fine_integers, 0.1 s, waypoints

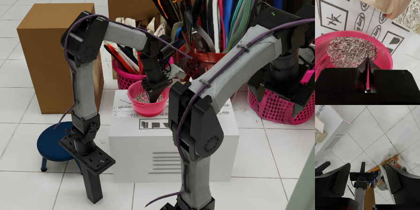R 274 -261 307, 49 0 -87, 2 -100 1, 87. L 300 195 57, 20 -17 -97, -41 -91 8, 2. Camera -389 -486 806, 57 54 -62, 69 -72 0
27401,-26140,30685,30327,302,7949,8700,29984,19489,5686,29317,-6129,3508,166

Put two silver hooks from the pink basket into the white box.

27397,-26139,30688,30328,303,7949,8700,30326,20356,10297,29948,-6047,4035,0
